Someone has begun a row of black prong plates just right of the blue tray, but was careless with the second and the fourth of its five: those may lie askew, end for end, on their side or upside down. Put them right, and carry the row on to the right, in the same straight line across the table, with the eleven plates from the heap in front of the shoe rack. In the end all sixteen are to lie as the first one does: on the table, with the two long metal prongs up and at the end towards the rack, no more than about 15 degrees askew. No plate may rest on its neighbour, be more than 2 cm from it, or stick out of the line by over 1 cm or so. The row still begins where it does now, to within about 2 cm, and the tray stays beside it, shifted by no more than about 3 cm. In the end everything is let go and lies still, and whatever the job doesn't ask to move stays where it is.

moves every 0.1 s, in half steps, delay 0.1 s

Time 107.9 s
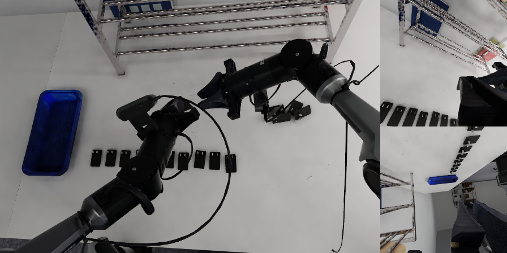C565 R490656333414550500502503400023 L473650331515546588588454509014

R610582532600464454500 L508512465477498513500
R612584534601458450500 L518548471452494531500
R614576528597450446500 L547592477426502540500
R615570521595446443500 L569626478412512541500
R617566515589440441500 L592636471408528531500
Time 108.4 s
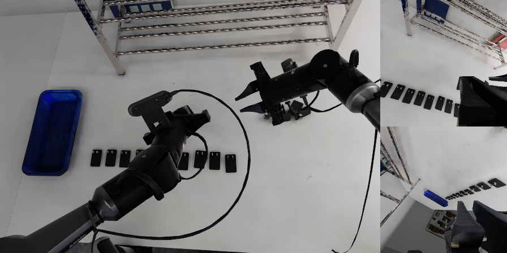C565 R513670337430569516540556428023 L480660326504573568595476520014

R617562511585434437500 L602632462409536519500
R616556505578430435500 L612616456414542505500
R616550501574426434500 L619604449418546495500
R612546498568422432500 L612590454427544486500
R610542496564418430500 L600580458439540481500
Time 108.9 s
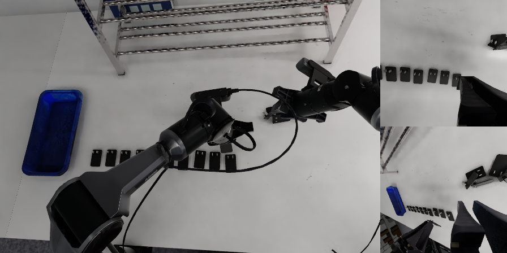C565 R535681335450583526584553490023 L503685318511599513599489502014

R606538490558416431500 L566572470457526488500
R603534486554414429500 L539566480470516496500
R570520494537440450500 L517554489482506501500
R536508504520468473500 L506546494488502505500
R515498509511488489500 L502534496492500504500
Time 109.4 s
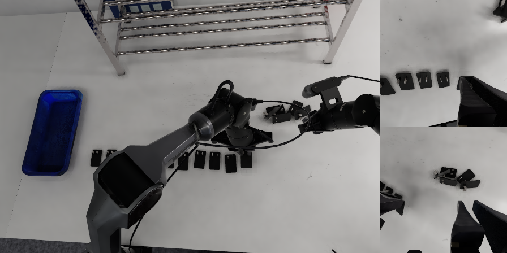C565 R551688330468589531588516544023 L512699313514599491599485493014

R507498510508496494500 L502528498494500502500
R505498510506496496500 L502516500
R505498510506498496500 L502508500
R504500508504498496500 L502504500
R502500506
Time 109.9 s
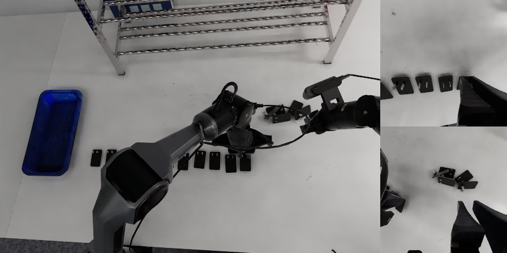C565 R551688330469589533588514545023 L511702313512599489599487492014

hold
hold
hold
hold
hold
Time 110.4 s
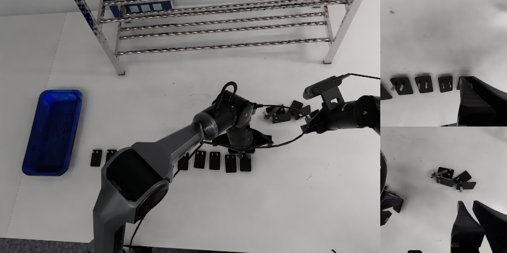C565 R552688331470589533588513546023 L511703313513598488599486493014

hold
hold
R487510513 L500500500500500500514
R475520525502498500500 L500500500500500500513
R472536530 L502488500502500498508
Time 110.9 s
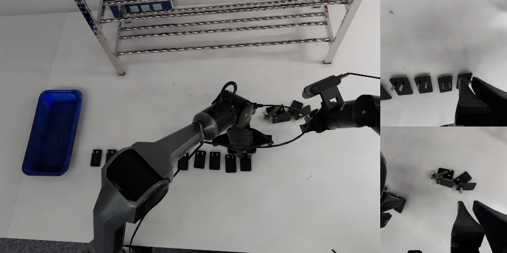C565 R550689333470589533588513546023 L512703313513598488599486493026

R476548531 L502478500
R483548525 L502460502504500496500
R487542523 L502444502508500492500
R491532517 L500426500509500489500
R493526514500502500500 L498418498509498489500
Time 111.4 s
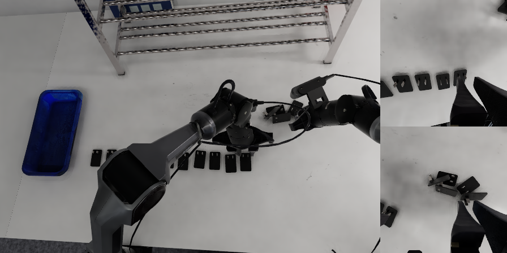C565 R548698337471590533588512547023 L512698314516598491598483492026

R494514508 L496442496506500494500
R496506504 L496466496
L498484496
L498488496
L498488496
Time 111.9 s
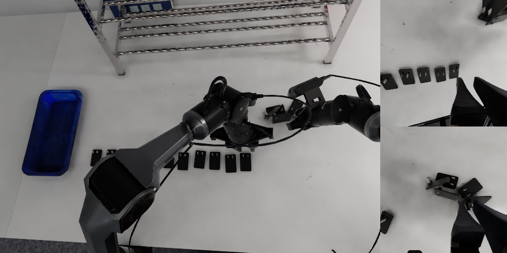C565 R547700338471590534588512546023 L512690314519598494598480492026

L498490498
L500494498
hold
hold
hold
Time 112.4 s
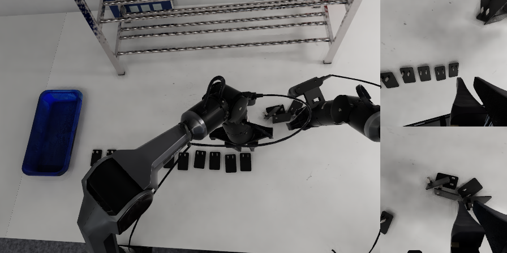C565 R547700339471589534588511546023 L512689314520598494598480491026

R500500500500500500476 L478500503
R500500500500500500476 L456500506
R500500500500500500491 L434502508
R500500500500500500495 L422506506
R500482500500498500495 L426506502
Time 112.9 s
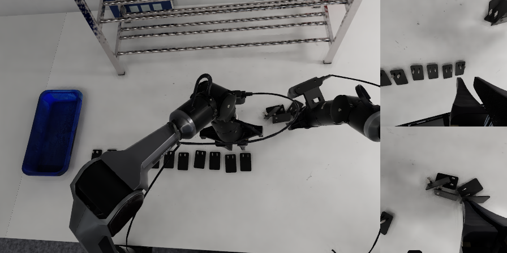C565 R547700339471589534588511546005 L503688314519598493598480493026

R498462500500498500495 L434506502
R489436491493516510495 L460506500
R481414483485534521495 L482508501
R466418468472558534495 L496508502
R455432456462576542495 L500506502
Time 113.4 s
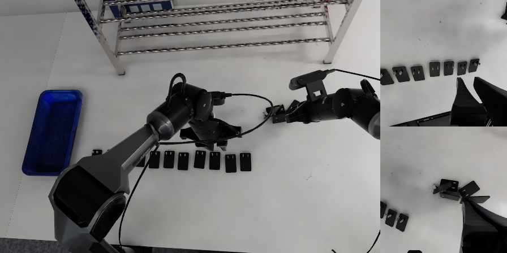C565 R544689338468589533593523530005 L495688314519598493598480493026

R451454449453586547495 L498506502
R449468447449590547495 L498506500
R449484445446592545495 L498506500
R445492445444592545495 L500504500
R447504443442592543495
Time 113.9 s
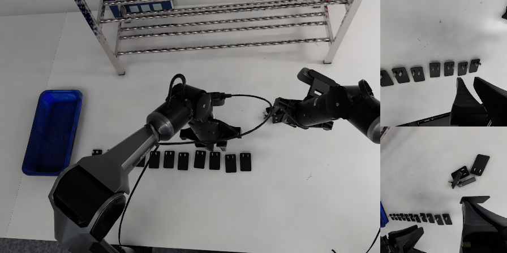C565 R533683330460588527578548460005 L495688314519598493598480492026

R448516439438592542496
R452522437436592538496
R454526436436592534496
R456528438434592530496
R459528440433592528496
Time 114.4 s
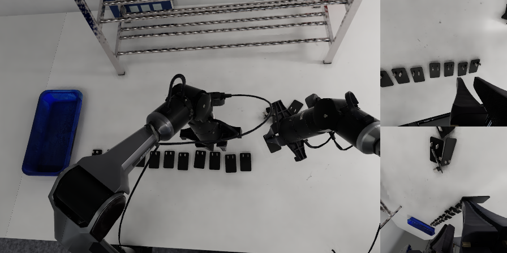C565 R524688319454587518522531408005 L495688314520598493598480492026

R474520459453564519496
R489512477474534509496
R497506488490512505496
R502504492494504502496
R502504492
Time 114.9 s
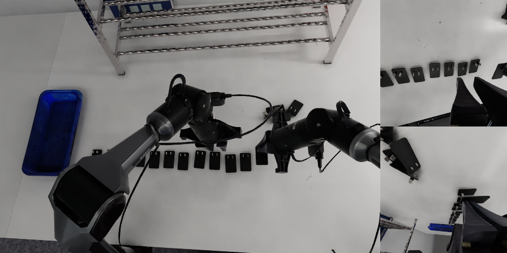C565 R521690315451586516494515401005 L495688314520598493598480492026

R504504492
R504504492
R504504494
hold
hold
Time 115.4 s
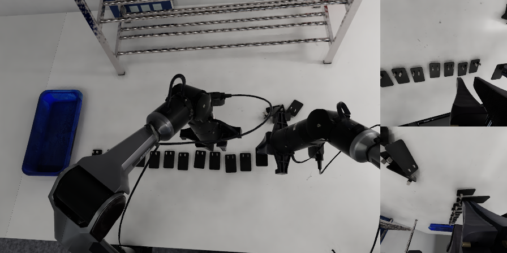C565 R521691314451586515493513401005 L495688314520598493598480492026

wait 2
R504522502500500502496
R508546508498502506496
R506554508500502506496
R500550508
R498538506
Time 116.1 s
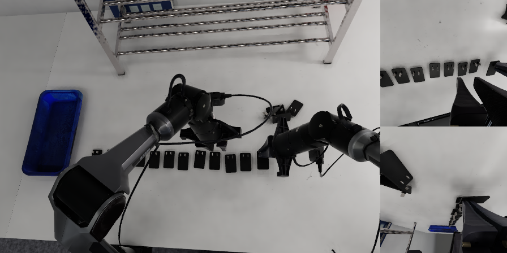C565 R522698313449585513493511401005 L495688314520598493598480492026

R500530506
R500518506
R502510506
R502504506
R502504504
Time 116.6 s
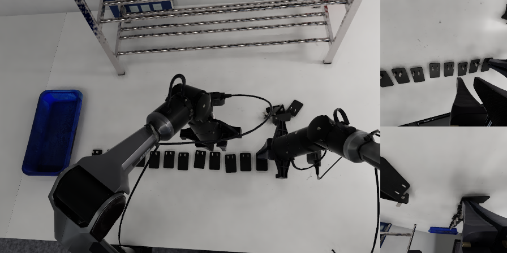C565 R522702314448584514492512401005 L495688314520598493598480492026

R502504504
R502504504
hold
hold
hold
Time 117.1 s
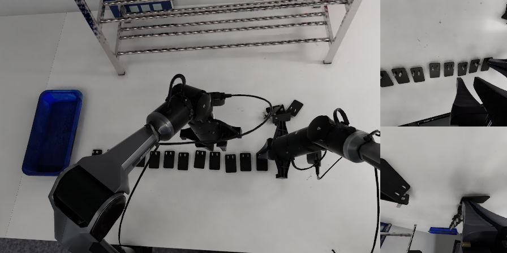C565 R522702314449585514492512401005 L495688314520598493598480492026

hold
hold
R498500500500498500516
R500500500500498500516
R500498500500500500511
hold
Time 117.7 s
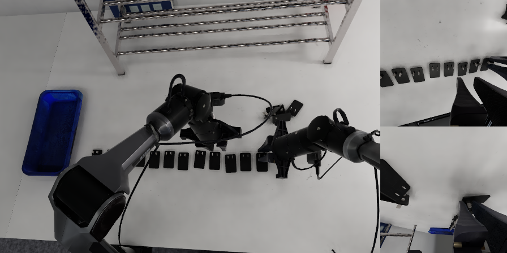C565 R522703314449585514492512401019 L495688314520598493598480492026

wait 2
R498488502
R496476502500498502500
R494460502
R494444502
R498430500
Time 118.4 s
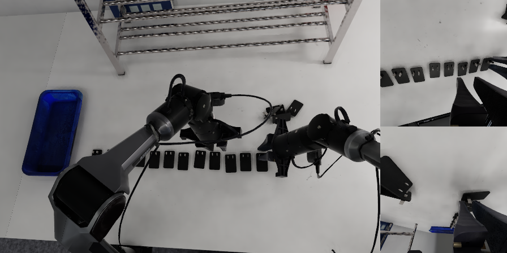C565 R522698315448584515492512401019 L495688314520598493598480492026

R502422498500498498500
R504444496
R504470496
R502488494
R500492496
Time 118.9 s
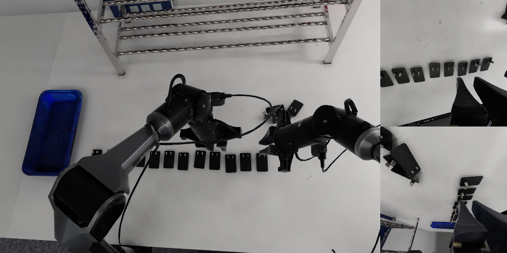C565 R522690315449585514491512401019 L495688314520598493598480492026

R498492498
R498492498
R498492498
R498494498
hold
hold
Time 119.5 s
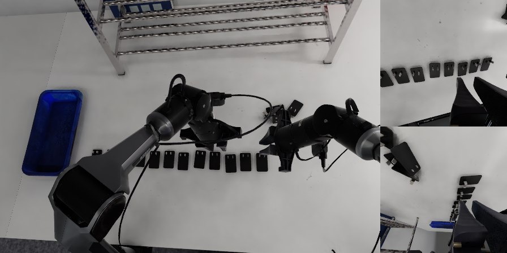C565 R522689315449585514492512401019 L495688314520598493598480492026

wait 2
R509498510522468493500
R515494517543434486500
R521492523559408477500
R528492526563400474500
R530492528563398472500
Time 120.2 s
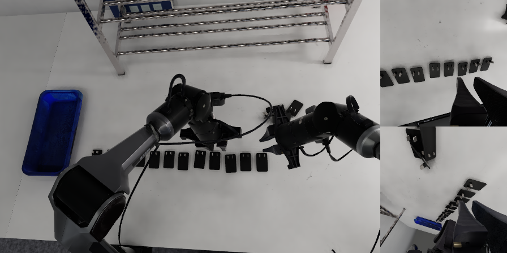C565 R524687317450585515535536413019 L495688314520598493598480492026

R532494528562396470500
R532494528560396469500
R532492530558396469500
R532492530556394467500
R534492530556394465500
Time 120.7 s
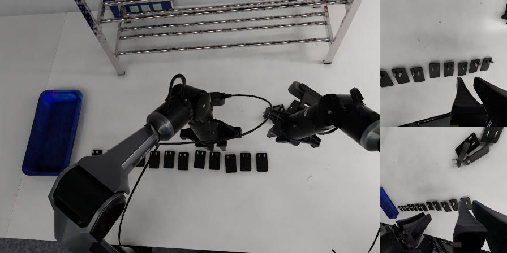C565 R528684322455588516585548479019 L495688314520598493598480492026

R536492530554394463500
R536492530552394461500
R536490532550392461500
R538490532548392459500
R540490530546392457500
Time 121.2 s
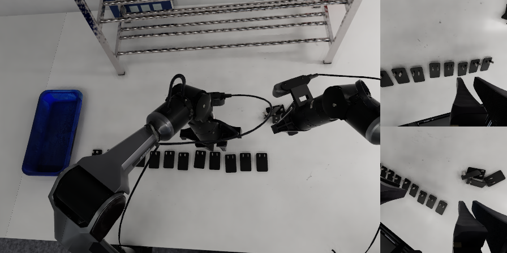C565 R534682326464592518579519559019 L495688314520598493598480492026

R540492530544392455500
R540490530541392454500
R540488530539392452500
R542488532535394450500
R544488532533394448500
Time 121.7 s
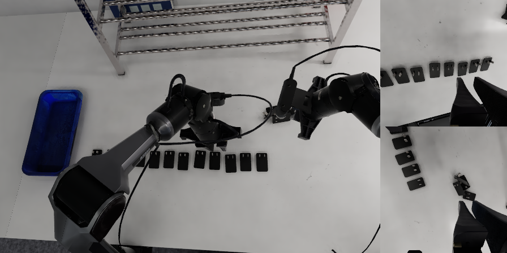C565 R542679331478595523514480597019 L495688314520598493598480492026

R546488529531394446500
R546490529529392444500
R531496520518428461500
R519500513507462480500
R508506506502488494500
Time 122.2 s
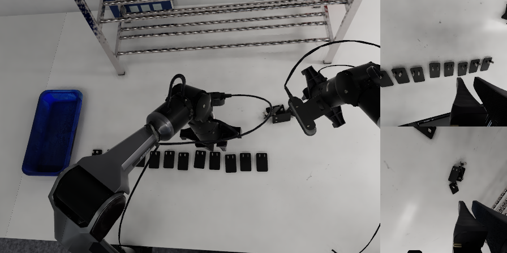C565 R550677335489595529451469582019 L495688314520598493598480492026

R504508504
R502508502
R502508502
R502508502
R502506502
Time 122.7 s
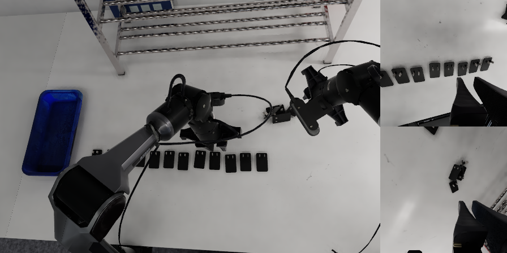C565 R551677335490595529448470580019 L495688314520598493598480492026

R500504502
hold
hold
hold
hold
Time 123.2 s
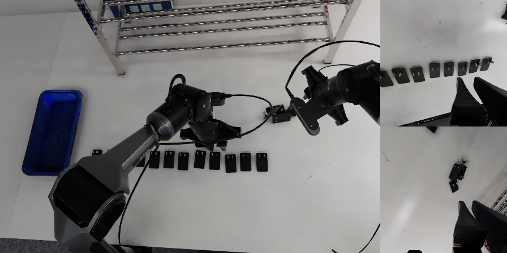C565 R551677336490595529448470580019 L495688314520598493598480492026

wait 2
R489524513491482478505
R477548525482462457505
R472562532477450439500
R474564532476444429500
R487538519485462451500
R498512508492482472500
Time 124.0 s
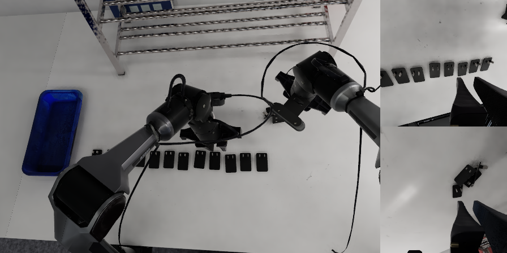C565 R546690342516597517421502562024 L495688314520598493598480492026

R504494502499494490500
R506488504
R504490502
R502490502
R502490500
